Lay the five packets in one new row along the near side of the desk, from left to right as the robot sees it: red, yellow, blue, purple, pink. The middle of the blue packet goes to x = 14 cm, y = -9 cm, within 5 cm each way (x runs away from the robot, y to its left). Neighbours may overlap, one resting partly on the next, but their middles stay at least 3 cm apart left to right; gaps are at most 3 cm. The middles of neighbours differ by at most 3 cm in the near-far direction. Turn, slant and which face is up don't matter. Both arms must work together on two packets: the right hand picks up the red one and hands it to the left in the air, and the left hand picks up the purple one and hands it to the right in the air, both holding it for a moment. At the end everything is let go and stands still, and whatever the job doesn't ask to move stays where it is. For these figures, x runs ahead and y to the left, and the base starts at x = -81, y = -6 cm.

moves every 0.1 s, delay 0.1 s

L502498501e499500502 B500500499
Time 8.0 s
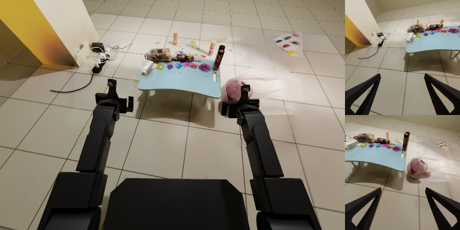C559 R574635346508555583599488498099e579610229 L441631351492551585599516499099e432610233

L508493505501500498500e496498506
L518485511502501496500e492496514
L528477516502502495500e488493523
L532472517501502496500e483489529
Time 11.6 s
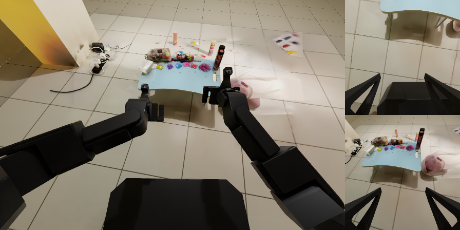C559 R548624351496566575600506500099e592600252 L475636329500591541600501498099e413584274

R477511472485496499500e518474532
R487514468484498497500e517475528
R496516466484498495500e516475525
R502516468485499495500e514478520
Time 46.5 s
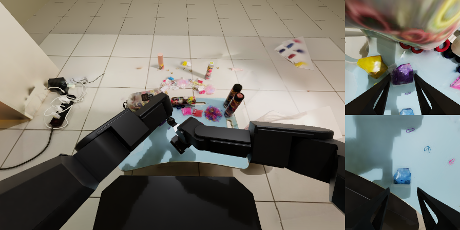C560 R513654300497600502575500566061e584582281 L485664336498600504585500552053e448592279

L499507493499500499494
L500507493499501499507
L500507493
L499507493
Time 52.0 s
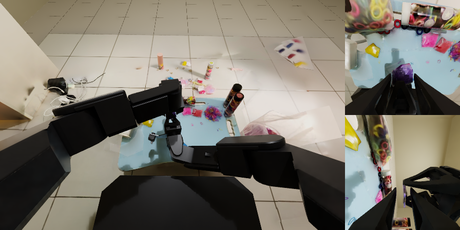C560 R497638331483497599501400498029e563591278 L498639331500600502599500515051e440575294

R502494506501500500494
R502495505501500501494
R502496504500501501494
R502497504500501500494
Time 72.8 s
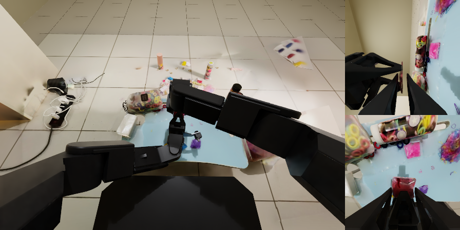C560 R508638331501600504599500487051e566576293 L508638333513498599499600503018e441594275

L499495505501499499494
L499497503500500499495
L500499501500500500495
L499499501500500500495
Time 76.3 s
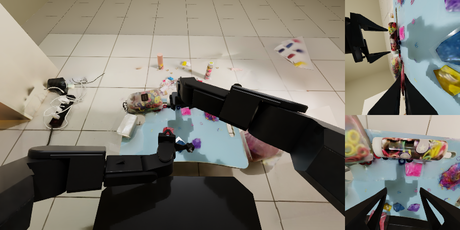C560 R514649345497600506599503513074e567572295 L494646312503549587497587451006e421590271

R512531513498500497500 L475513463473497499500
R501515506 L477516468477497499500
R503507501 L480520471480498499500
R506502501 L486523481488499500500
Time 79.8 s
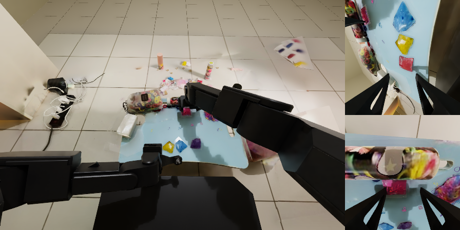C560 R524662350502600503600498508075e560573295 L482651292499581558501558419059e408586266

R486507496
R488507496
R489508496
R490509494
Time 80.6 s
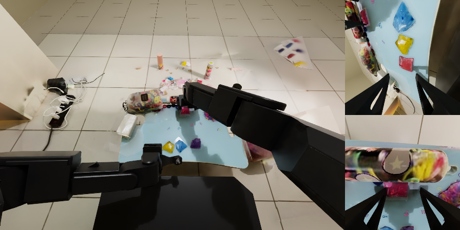C560 R521663352501600505600499508072e556572296 L482651292499581558501558419059e408586266

R495509491498500501494
R496509491498500500494
R497508491498500500494
R497508491498501500494
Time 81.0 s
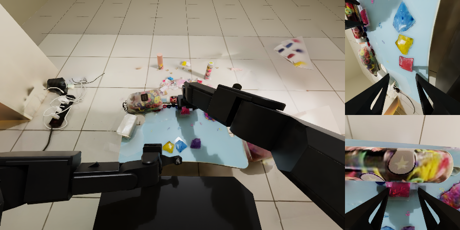C560 R520663352500600505600500509064e556572296 L482651292499581558501558419059e408586266

R498508492499501500494
R497508491499500500494
R496508491498500500494
R496508491498500500494
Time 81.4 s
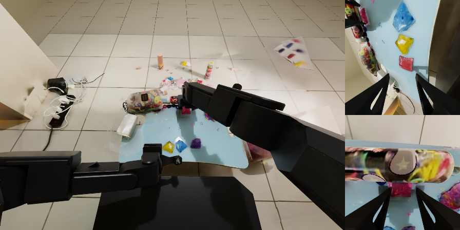C560 R520663352500600505600500509056e555572296 L482651292499581558501558419059e408586266

R496508491498500500494
R498508491498500500494
R498508492499500500494
R497508492499500500494
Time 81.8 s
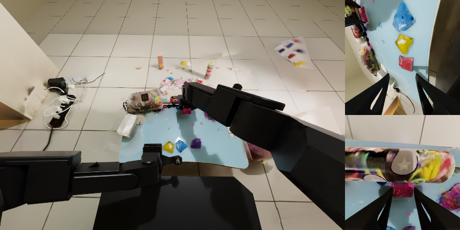C560 R520663352500600505600500509046e555572296 L482651292499581558501558419059e408586266

R496508491498500500494
R496508491498500500494
R497508491498500500494
R498509491498500500494
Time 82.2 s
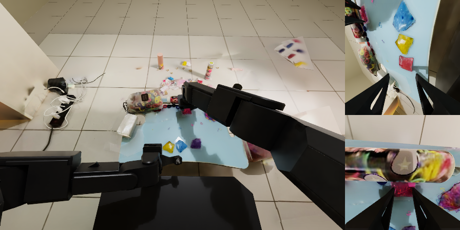C560 R520663352500600505600500509040e555572296 L482651292499581558501558419059e408586266

R497509491499500500494
R498509491498500500494
R497509490498500500494
R497509491
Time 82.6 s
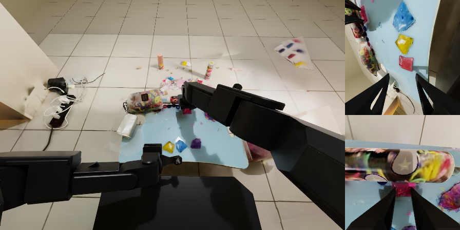C560 R520662352500600505600500509032e555572296 L482651292499581558501558419059e408586266

R497509490
R497509490
R497510490
R497509490
R499509491
R498511486
R497513481497499500500
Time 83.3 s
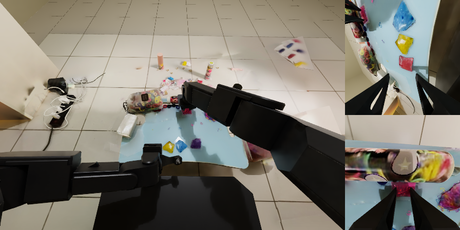C560 R520662352500600505600500508030e555572296 L482651292499581558501558419059e408586266

R495511482496498501540
R497510484497498501540
R497506486498499501534
R495502486498498501515
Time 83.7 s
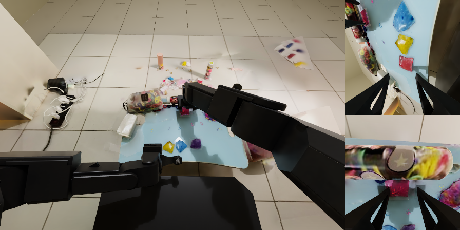C560 R521662351500600504600499507061e556572296 L482651292499581558501558419059e408586266

R493498488498498501506
R494496492
R494495498
R495497499501497501500
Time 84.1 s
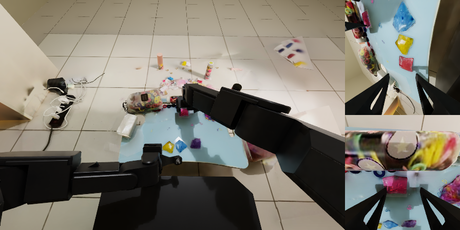C560 R520662348500600501600500507075e559574295 L482651292499581558501558419059e408586266

R496499500
R497499500
R498499500
R498499499
hold
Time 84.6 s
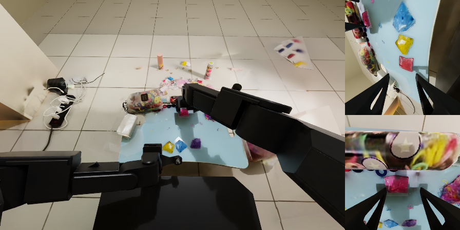C560 R519661348499600502600501508075e560574295 L482651292499581558501558419059e408586266

hold
hold
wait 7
R494497502501501500500
R488493503502503500500
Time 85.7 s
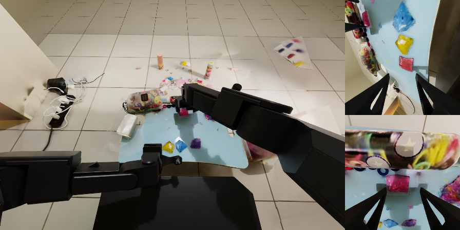C560 R519661348499600502600501509075e560574295 L482651292499581558501558419059e408586266

R486495503
R486497502
R487501502
R489504502
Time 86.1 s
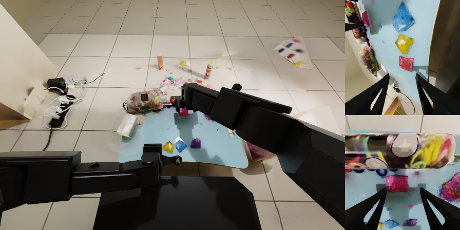C560 R519661348500600503600499506075e559574295 L482651292499581558501558419059e408586266

R493507501
R495508500
R495507499
R494507498
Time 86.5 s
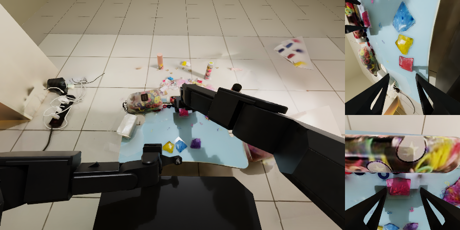C560 R518663349501600504600499507075e557574295 L482651292499581558501558419059e408586266

R492507498
R493506498
R493506498
R494506498
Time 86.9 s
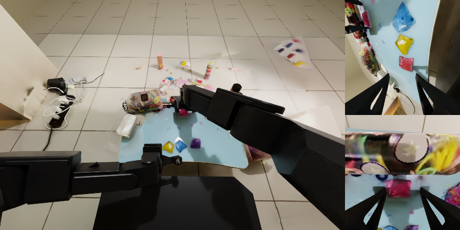C560 R518664349500600504600499508075e556574295 L482651292499581558501558419059e408586266

R494506498
R494505498
R495505498
R495505498
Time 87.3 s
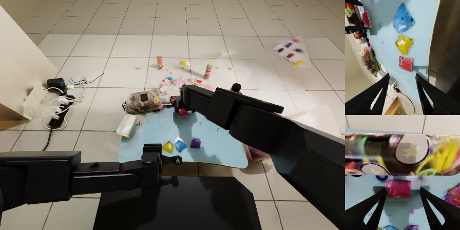C560 R518664349500600504600499508075e555574295 L482651292499581558501558419059e408586266

R495505498
R495505497
R495505498
R494505497500501501495
R495505498499501501495
R495505497499501502494
R497505497499502501494
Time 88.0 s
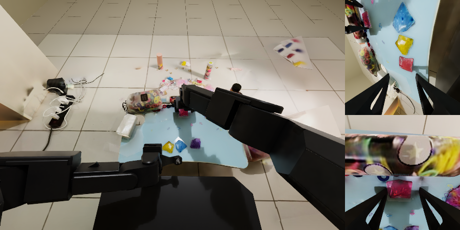C560 R517664349500600504600500509070e555574295 L482651292499581558501558419059e408586266

R497505497499502501495
R496503495499502502494
R497503495499502501494
R495503495499501501494
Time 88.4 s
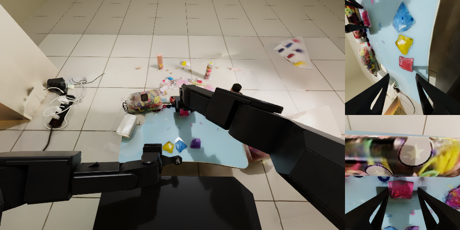C560 R517664349500600505600500508062e555574295 L482651292499581558501558419059e408586266

R497503497499501501494
R497503497498501501494
R497503497499501501494
R497503498499501501494
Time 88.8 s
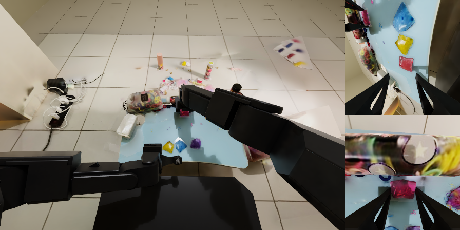C560 R517664349500600505600500508053e555574295 L482651292499581558501558419059e408586266

R499503497499501501494
R500503498499502501494
R499503497499501501494
R498503497499500501495
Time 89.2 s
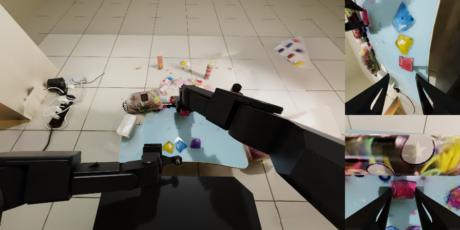C560 R517664349499600505600500507049e555574295 L482651292499581558501558419059e408586266

R499503497499500500495
R499503498499500500507
R501497496 L493497503
R502492493 L485492506
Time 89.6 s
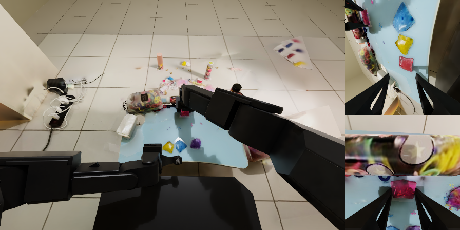C560 R517664349500600504600500507049e556574294 L481651292499581558501558419059e407585266

R505485487501495501500 L468482514
R512478486502493501500 L459474519
R519481481503490500500 L454469523
R518487475503489501500 L456468522
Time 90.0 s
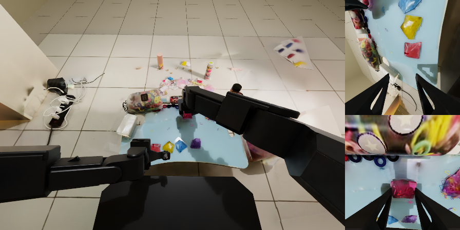C560 R521660342499600502600501509049e567576292 L469645296498582557500557418059e397576266

R516493468502488501500 L467475516
R517495467502488500500 L477482513
R519494469502488500500 L493491506
R520494469502488500500 L499495504
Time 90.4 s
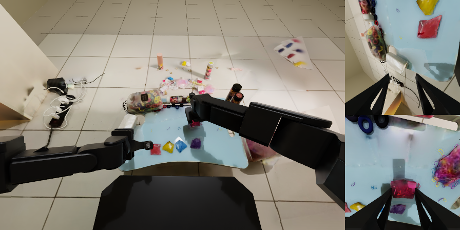C560 R529659330499600502598501522049e583577286 L456637301498582557500557418059e387565264

R521494469502488500500 L502498502
R521495467501488500500 L501499502
R520496468501489500500 L501498502
R520497469502490500500 L501499502
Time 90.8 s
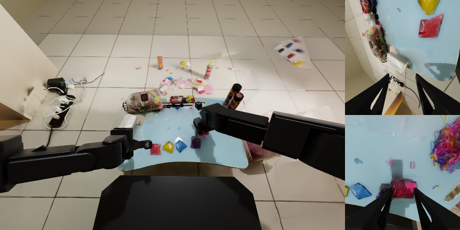C560 R538658317499600502594500534049e596576280 L456637301498582558501558418059e386564264

R516503474502492500500
R513509477501493500500
R508511486501495500500
R506509492
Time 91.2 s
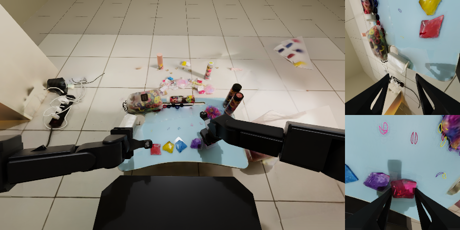C560 R544661308498600503591500541049e603576275 L456636302498582558501558418059e386564264

R504504499501499499515
R505501501501499499515
R504499503501499499510
R505499503
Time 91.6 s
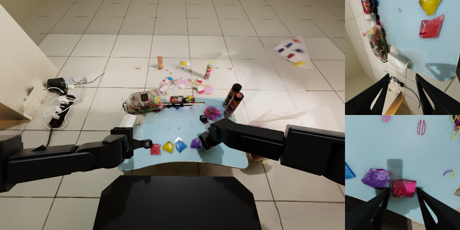C560 R544663305497600502590502543061e604577273 L456636302498581558501558419059e386564264

R505493504
R505488504
R503480503
R499473505503499500500
